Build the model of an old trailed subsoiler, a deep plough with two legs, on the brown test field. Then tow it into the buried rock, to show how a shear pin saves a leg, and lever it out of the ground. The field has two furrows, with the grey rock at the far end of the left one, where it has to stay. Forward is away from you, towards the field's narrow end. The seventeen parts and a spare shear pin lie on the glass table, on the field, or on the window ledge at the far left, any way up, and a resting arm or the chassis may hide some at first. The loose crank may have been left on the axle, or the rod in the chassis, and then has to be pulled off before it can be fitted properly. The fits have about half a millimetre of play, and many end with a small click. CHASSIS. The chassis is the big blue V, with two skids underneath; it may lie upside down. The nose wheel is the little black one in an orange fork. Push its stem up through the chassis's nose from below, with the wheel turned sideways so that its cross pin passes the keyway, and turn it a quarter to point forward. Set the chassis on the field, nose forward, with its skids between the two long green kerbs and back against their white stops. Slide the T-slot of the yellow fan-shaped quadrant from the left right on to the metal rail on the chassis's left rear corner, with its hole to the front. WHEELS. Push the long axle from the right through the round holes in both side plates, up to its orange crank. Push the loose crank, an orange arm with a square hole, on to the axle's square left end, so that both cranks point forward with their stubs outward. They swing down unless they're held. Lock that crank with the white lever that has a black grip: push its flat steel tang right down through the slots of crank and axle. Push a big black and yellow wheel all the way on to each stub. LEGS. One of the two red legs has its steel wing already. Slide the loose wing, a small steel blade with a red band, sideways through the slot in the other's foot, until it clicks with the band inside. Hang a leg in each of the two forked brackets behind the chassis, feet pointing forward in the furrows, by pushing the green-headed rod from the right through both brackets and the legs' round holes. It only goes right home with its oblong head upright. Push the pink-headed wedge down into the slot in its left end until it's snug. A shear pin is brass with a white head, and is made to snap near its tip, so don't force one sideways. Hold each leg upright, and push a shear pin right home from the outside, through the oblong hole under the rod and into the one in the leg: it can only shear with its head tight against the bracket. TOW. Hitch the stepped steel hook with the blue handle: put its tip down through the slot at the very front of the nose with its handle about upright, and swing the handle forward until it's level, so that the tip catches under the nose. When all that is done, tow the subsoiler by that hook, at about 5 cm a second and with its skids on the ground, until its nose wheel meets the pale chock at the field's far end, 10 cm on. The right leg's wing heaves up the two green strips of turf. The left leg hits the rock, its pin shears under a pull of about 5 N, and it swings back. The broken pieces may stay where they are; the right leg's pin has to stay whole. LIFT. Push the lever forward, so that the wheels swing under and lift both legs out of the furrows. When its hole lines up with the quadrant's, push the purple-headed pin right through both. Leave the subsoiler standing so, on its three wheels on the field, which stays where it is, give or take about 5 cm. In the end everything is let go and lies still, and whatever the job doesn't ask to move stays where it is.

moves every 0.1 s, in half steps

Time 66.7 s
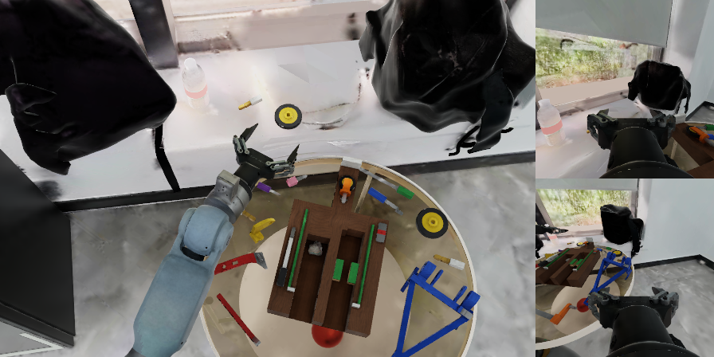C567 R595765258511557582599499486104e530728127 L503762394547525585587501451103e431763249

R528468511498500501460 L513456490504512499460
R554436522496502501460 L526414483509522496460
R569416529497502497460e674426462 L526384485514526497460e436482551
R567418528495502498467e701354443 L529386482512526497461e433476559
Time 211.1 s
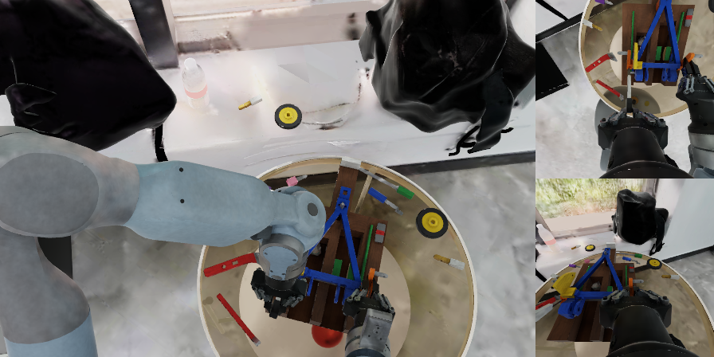C567 R548768312518566573597501475009e609670247 L499750292493596474597501476015e436618301

L504506499e493522520
L506502498
hold
hold
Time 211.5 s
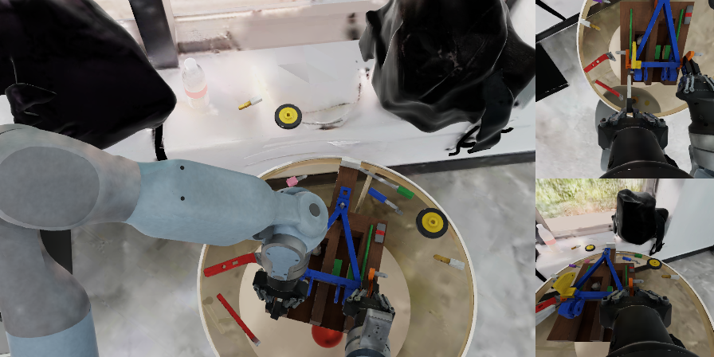C567 R548768312518566573597501475009e609670247 L500751291493596474597501475015e435620303

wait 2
L498500501
L496500501503500501490
L499502503
L499504503
L500506504e494514511
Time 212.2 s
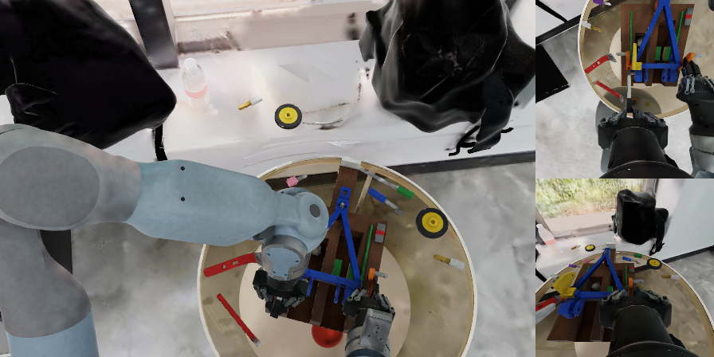C567 R548768312518566573597501475009e609670247 L500751292492596475597501475015e435621304

L500506506e492516514
L504506505
L504506505
L502506506
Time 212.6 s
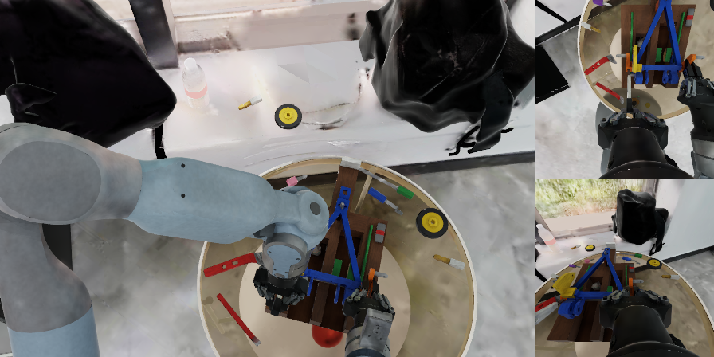C567 R548768312518566573597501475009e609670247 L500752293492596475597501475015e435623306

L503506507
L504508509
L503510514
L502508516e495514510
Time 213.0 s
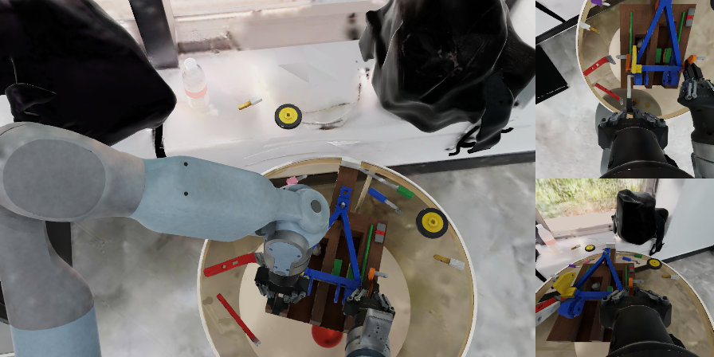C567 R548768312518566573597501475009e609670247 L500754294492596474597501475015e436624307

L502508516e495514510
L504510520
L504508520
L503508518
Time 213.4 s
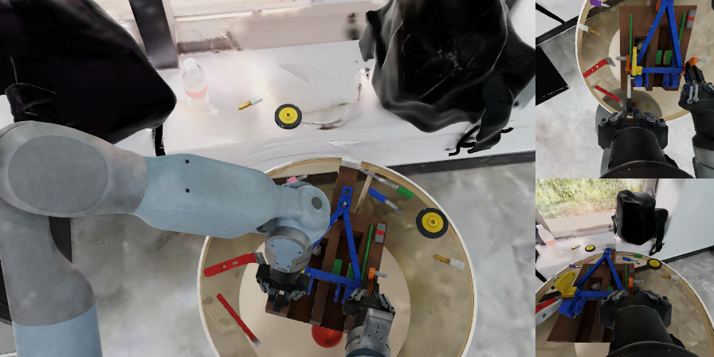C567 R548768312518566573597501475009e609670247 L501755296492596474597501475014e436626308

L501506514
L501504508
L500504506
L501504508
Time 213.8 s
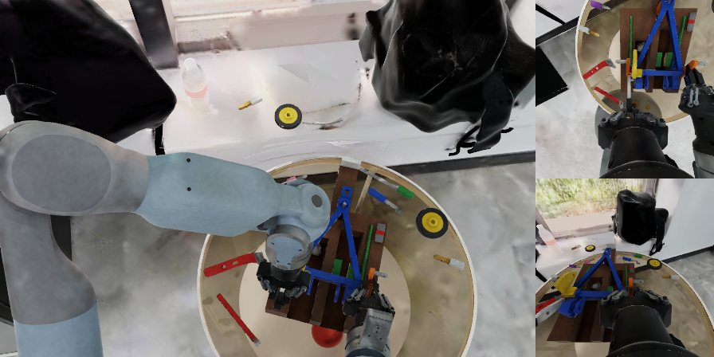C567 R548768312518566573597501475009e609670247 L501756297492596474597501475014e436627309

L501504508
L500502506
L500500504
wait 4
L500502504
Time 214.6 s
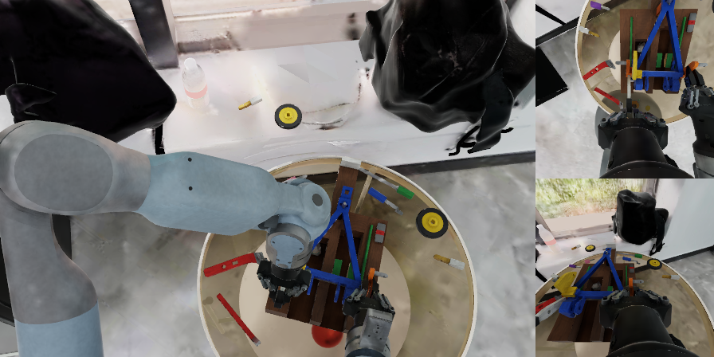C567 R548768312518566573597501475009e609670247 L501756298492596474597501475014e436627309

L500502504
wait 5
L501502502
hold
L501502502
L501502504
L501502504
hold
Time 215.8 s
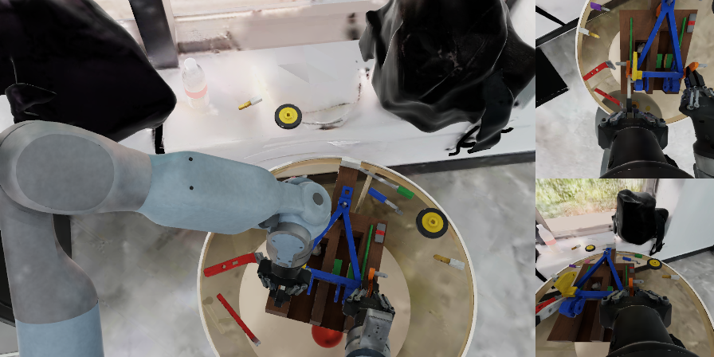C567 R548768312518566573597501475009e609670247 L501757298492596474597501475014e436627309

L500500500
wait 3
L500500500500500500515
L500500500500500500515
L500500500500500500513
L502500493
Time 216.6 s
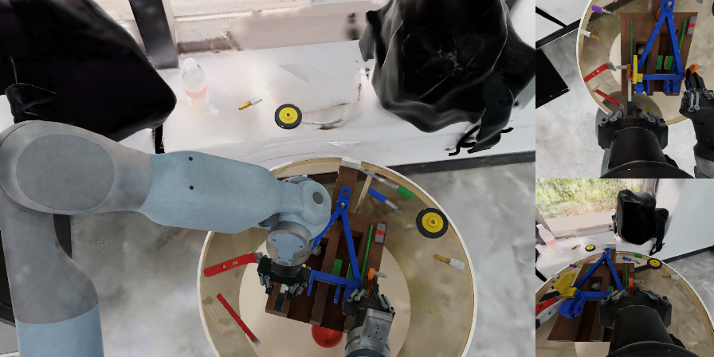C567 R548768312518566573597501476009e609670247 L501757299492597475597502475028e436627309

L502500493
L502500493
L502500493
L502500493
L500500494
L500498496
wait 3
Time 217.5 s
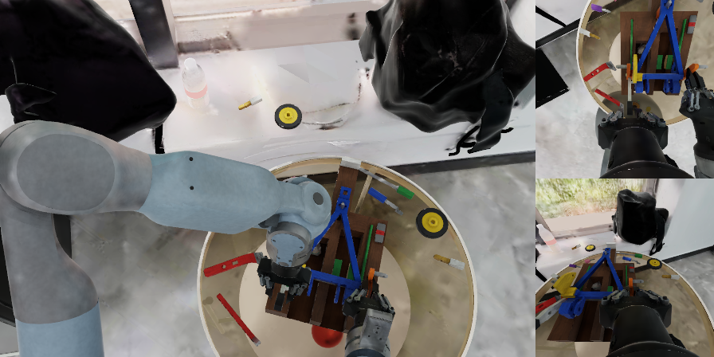C567 R548768312518566573597501476009e609670247 L501757299492596475597502475028e436627308

L503460514502496499540
L505420530504494499540
L511426560511488496540
L508454570515482494536e461494489
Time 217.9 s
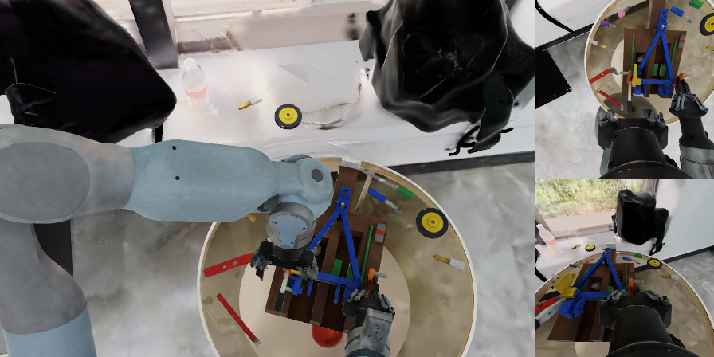C567 R548768312518566573597501476009e609670247 L502745306494598479598502481076e432622305

L502468566514480497524e464502497
L505472567516478496512
L506474571517478495500
L502478566513480495500
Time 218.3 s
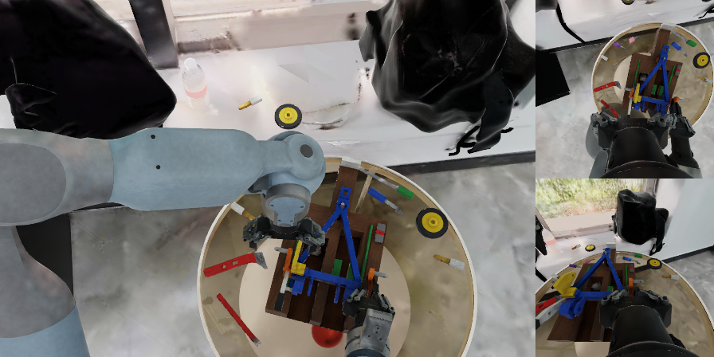C567 R548768312518566573597501476009e609670247 L503740319499599488600501496094e427622304

L501490568513480495500
L501500575515478494500
L499504563513480495500
L499512563512480493500
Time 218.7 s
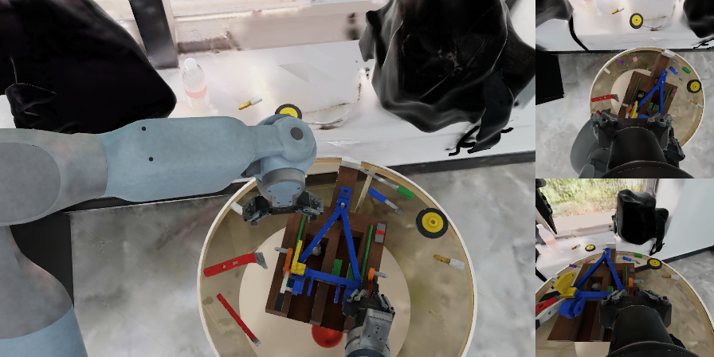C567 R548768312518566573597501476009e609670247 L503740332504600499599496510094e426622303

L500522566513478490500
L499526563512480493500
L498526561510480494500e512502504
L498526567512478491500e516500502
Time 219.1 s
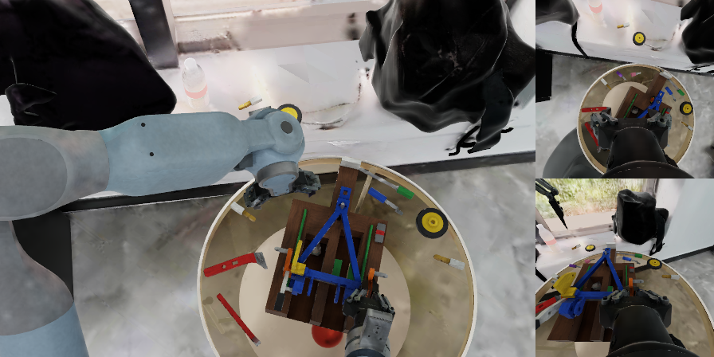C567 R548768312518566573597501476009e609670247 L504745345510599509596488524094e426624305

L495524564512480493500
L497526563511480496500
L500528566512480493500
L499526563512480493500
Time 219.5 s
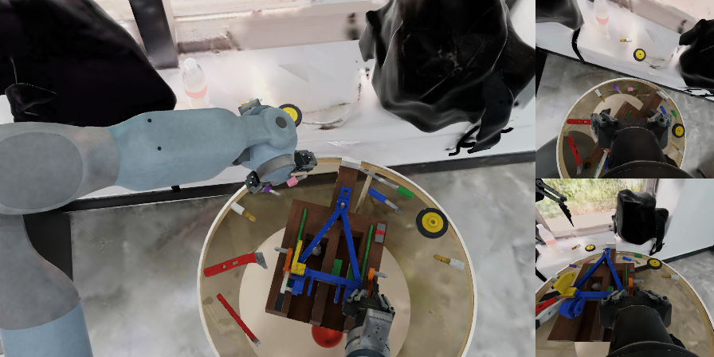C567 R548768312518566573597501476009e609670247 L504750358513597519591480537094e428626307

L496516534499446487500e506510509
L495506510488410479500e492512507
L496500506487400477500
L499500503486400475500
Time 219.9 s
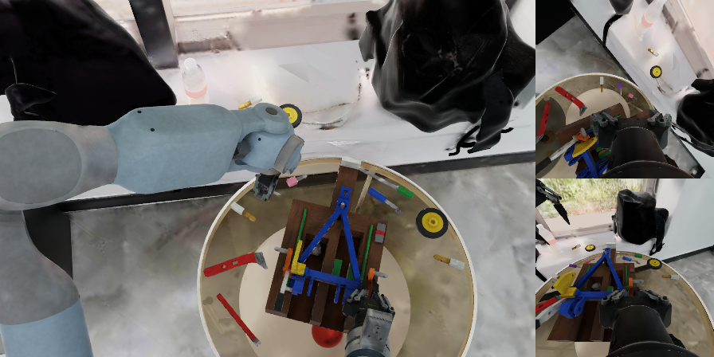C567 R548768312518566573597501476009e609670247 L504751361514597522546474585094e426629309

L502500499486402475500
L502502499484402476500e495508504
L501502497484402476500e527470487
L493498509488392479500e530464484
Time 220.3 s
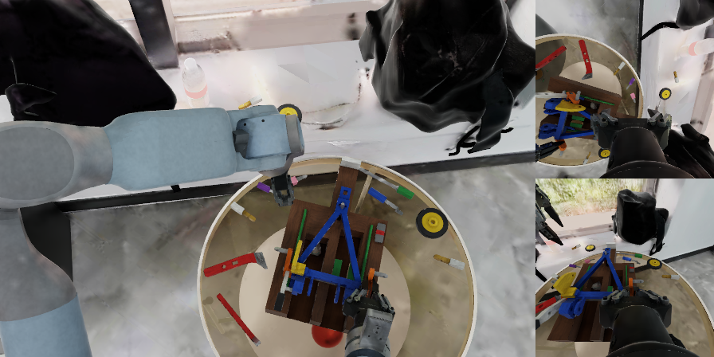C567 R548768312518566573597501476009e609670247 L506751359517596521481482597094e424632311

L489508539495414481500e523482493
L488522563503440481500
L487526572510468487500
L492530563508478488500e520508507
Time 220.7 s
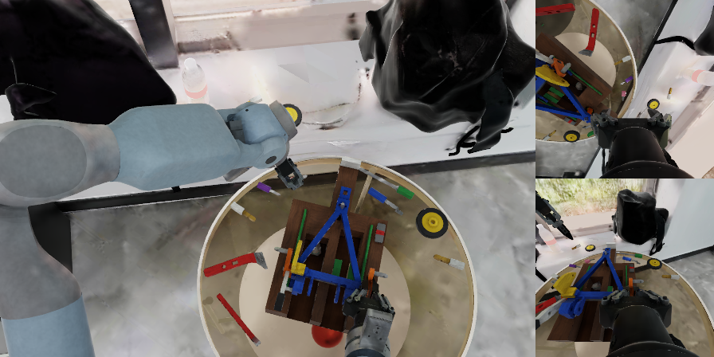C567 R548768312518566573597501476009e609670247 L506755370521593530446485583094e427633311

L496528566510480487500e527506509
L493524565511482489500
L495528564508480488500
L498530567508480488500
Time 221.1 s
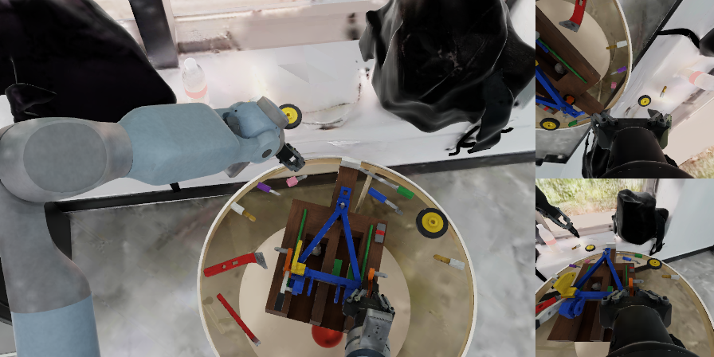C567 R548768312518566573597501476009e609670247 L506760384524588540433485573094e430637314

L498526565510482487500
L498532561509482486500
L495540560508482486500
L494544560508482488500
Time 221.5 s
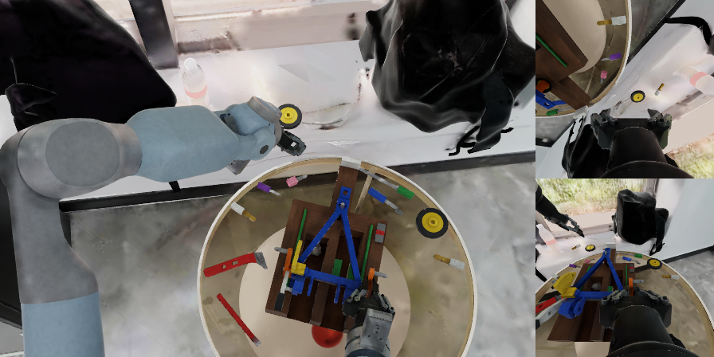C567 R548768312518566573597501476009e609670247 L507767397527583549424488563094e431646318

L497548557508484488500
L499554552506486487500
L497558548506488487500
L496534529503492492500
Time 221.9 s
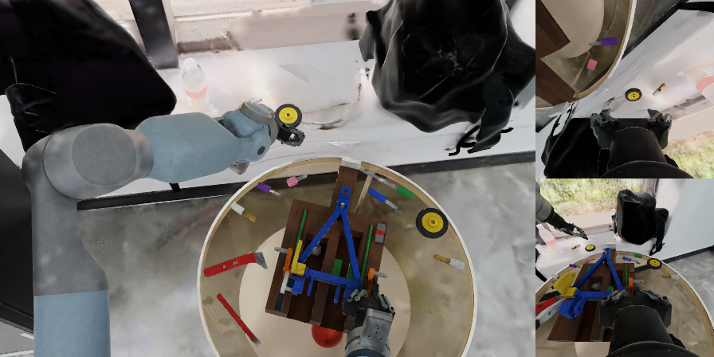C567 R548768312518566573597501476009e609670247 L507777406530578555417492555094e433657322

L498536529502492495500
L504542543506490489500
L499556541505490490500
L493542526502492495500
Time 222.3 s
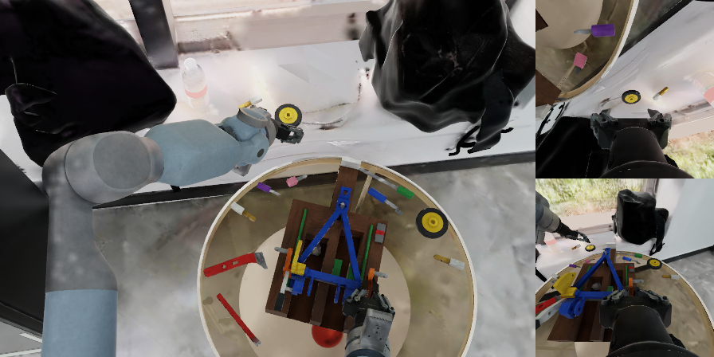C567 R548768312518566573597501476009e609670247 L507785413531574559413496550094e435666324

L499526526504494494500
L501524525503494492500
L497528520502494495500
L498522518502496495500
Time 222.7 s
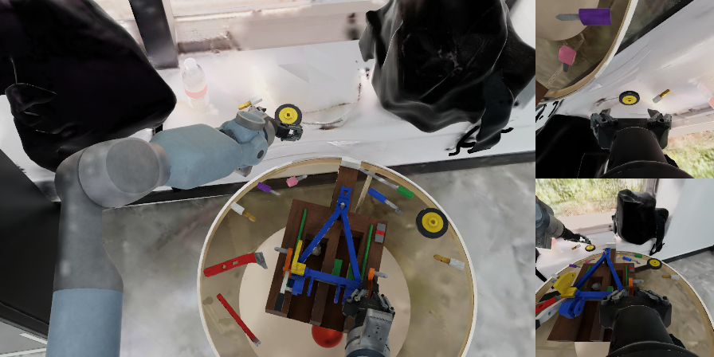C567 R548768312518566573597501476009e609670247 L507790418532572562412499547094e437673324

L502516516502496495500e501528502
L499514513
L498512511501498497500
L499510513501498497500
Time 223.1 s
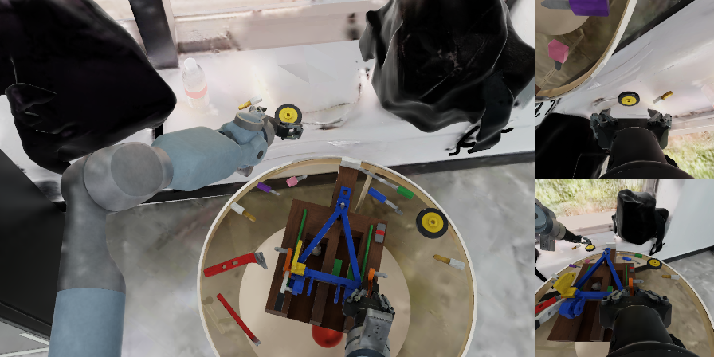C567 R548768312518566573597501476009e609670247 L507793420532570563411501545094e438677325

L500512511502498499500
L500510511502496499500
L500506506
hold
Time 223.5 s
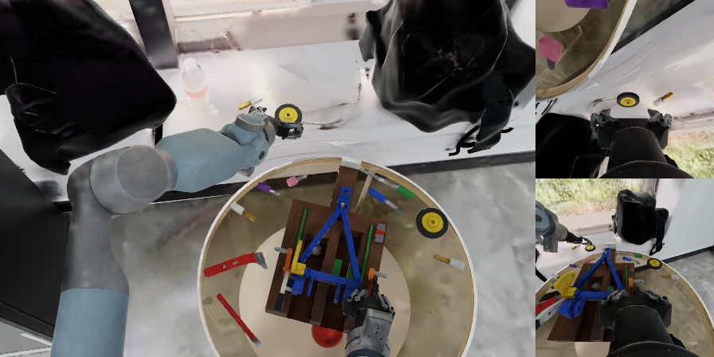C567 R548768312518566573597501476009e609670247 L507795422532570564410501543094e439679325

hold
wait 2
L501506504
L502510506
L502514506502498499500
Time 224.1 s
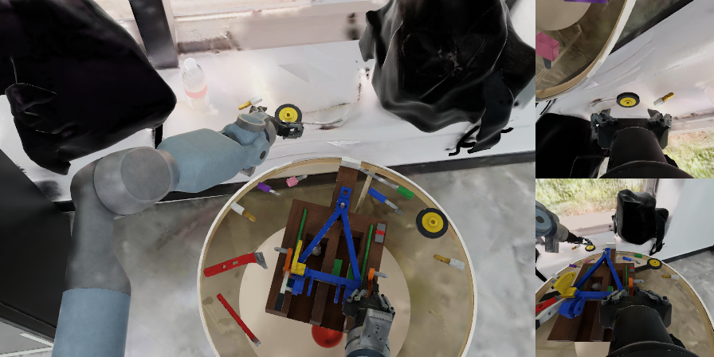C567 R548768312518566573597501476009e609670247 L508796423531569565410501543094e440681324

L503514507
L504514505
L503512507
L503512507500498500500
